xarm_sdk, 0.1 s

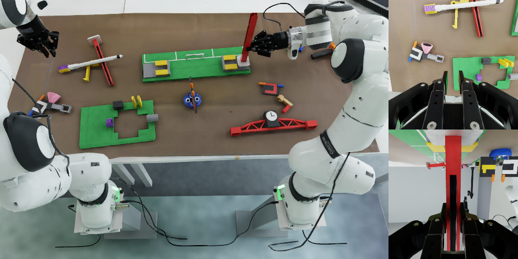R 590 -232 132, -8 98 -17, -100 -8 0, 19. L 412 521 320, 0 0 -100, 7 -100 0, 21. Camera -249 16 1089, 42 0 -91, -2 -100 -1
right.set_servo_cartesian([590.0, -231.8, 131.9, 179.2, 80.4, -86.1])
right.set_gripper_position(184)
left.set_servo_cartesian([412.0, 520.5, 319.8, -180.0, 0.0, 4.2])
left.set_gripper_position(209)

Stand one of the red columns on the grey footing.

right.set_servo_cartesian([590.9, -230.0, 124.4, 178.1, 80.3, -86.6])
right.set_gripper_position(0)
